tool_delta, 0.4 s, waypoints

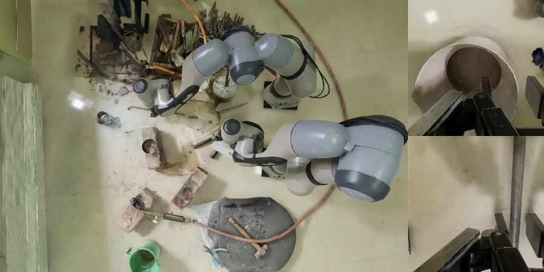R -282 1123 299, -1 100 -5, -14 -5 -99, 25. L 147 1069 107, 11 99 -6, -88 12 47, 38. Camera 1141, 0 99 12, 100 0 0

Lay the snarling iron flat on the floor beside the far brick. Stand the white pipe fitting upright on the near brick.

R502500500500500501475 L500500498500500500462
